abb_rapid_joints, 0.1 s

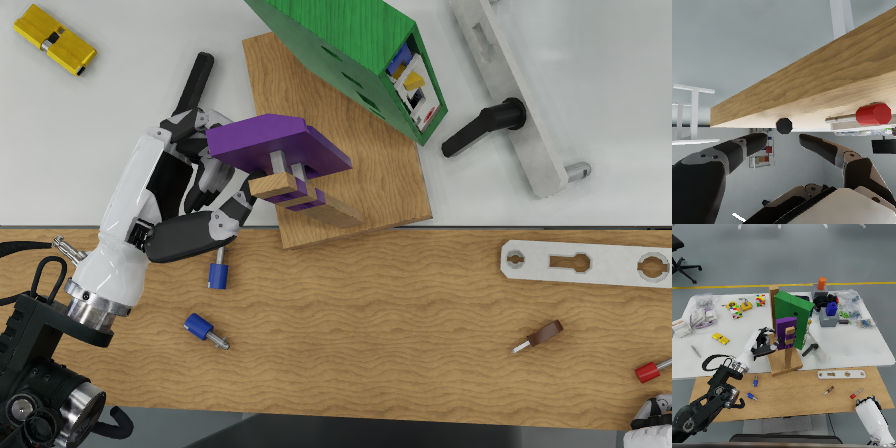R joints -36 -9 75 79 123 -21 -34, 227 -347 24, 62 -55 -56, 69 72 5, 25, tips -3 113 204, -4 159 210, -13 120 143, -34 125 144, -52 130 146. L joints -5 12 -49 -102 73 23 5, 395 37 261, 34 -94 10, 94 34 -1, 18, tips 11 116 205, 12 155 209, 20 119 144, 41 125 145, 59 131 146. Camera 317 -162 859, 6 22 -97, 12 -97 -21
T_ROB_R: MoveAbsJ [-36.0,-9.4,75.3,79.2,123.5,-21.1,-33.8], vmax, fine, tool0;
T_ROB_R: g_MoveTo 25.4;
T_ROB_R: Set_thumb [-3.1,112.8,203.9];
T_ROB_R: Set_index [-3.9,158.7,209.7];
T_ROB_R: Set_middle [-12.8,120.2,143.4];
T_ROB_R: Set_ring [-33.8,124.5,144.4];
T_ROB_R: Set_little [-51.9,130.4,146.2];
T_ROB_L: MoveAbsJ [-4.6,11.8,-49.2,-102.2,73.2,23.5,4.7], vmax, fine, tool0;
T_ROB_L: g_MoveTo 18.0;
T_ROB_L: Set_thumb [10.8,116.5,204.7];
T_ROB_L: Set_index [12.2,155.4,209.2];
T_ROB_L: Set_middle [20.2,119.3,144.0];
T_ROB_L: Set_ring [40.6,125.4,144.9];
T_ROB_L: Set_little [58.5,130.7,145.6];

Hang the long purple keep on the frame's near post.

T_ROB_R: g_MoveTo 23.1;
T_ROB_R: Set_thumb [-3.1,112.5,204.0];
T_ROB_R: Set_index [-3.9,159.2,209.9];
T_ROB_L: MoveAbsJ [-4.3,11.7,-48.8,-102.7,73.6,23.9,4.9], vmax, fine, tool0;
T_ROB_L: g_MoveTo 0.0;
T_ROB_L: Set_thumb [10.7,116.1,204.8];
T_ROB_L: Set_index [12.2,155.3,209.1];
T_ROB_L: Set_middle [20.2,119.3,143.8];
